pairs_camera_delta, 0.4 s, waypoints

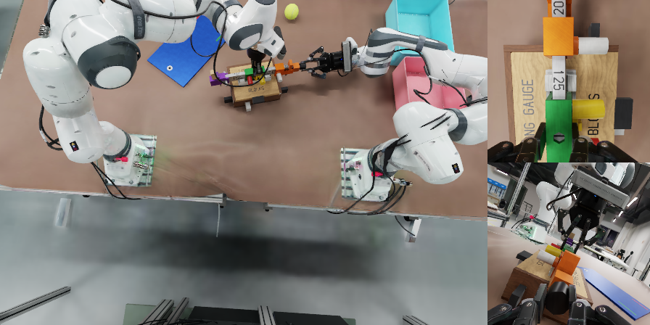R 260 -416 1041, -98 18 -6, -17 -96 -21, 26. L 46 -382 1010, -1 22 98, 19 96 -21, 28. Camera 1035, 0 -22 -98

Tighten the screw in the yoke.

R: position x=-2 y=+2 z=+1 rotation rx=-42.5 ry=+7.8 rz=-2.2 grip=-26 | L: position x=+0 y=+0 z=+0 grip=-28
